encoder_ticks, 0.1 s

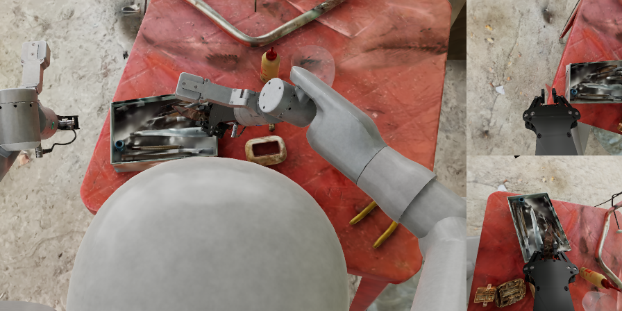R joints 62 17 -78 -70 25 31 35, 508 100 96, 23 62 -75, 97 -10 22, 23. L joints -18 57 20 -109 -124 51 76, 439 365 122, 41 10 -91, 24 -97 0, 19. Camera -18 -25 1108, 41 5 -91, 13 -99 0
2750,2238,1159,1249,2337,2397,2442,23,1838,2700,2280,812,634,2624,2913,19

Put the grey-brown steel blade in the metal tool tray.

2790,2154,1137,1387,2316,2309,2503,0,1838,2700,2280,812,634,2624,2913,18
